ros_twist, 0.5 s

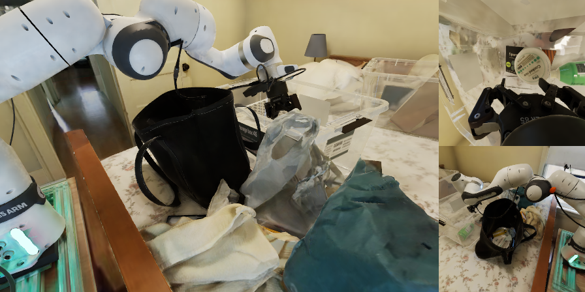R 802 -39 163, 4 -46 -89, 2 89 -46, 87. Camera 190 -558 532, 46 74 -50, 84 -54 -4

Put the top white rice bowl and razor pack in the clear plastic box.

twist: {linear: {x: -0.011, y: 0.025, z: 0.202}, angular: {x: 0.00, y: -0.15, z: 0.00}}
gripper: {position: 0.088}
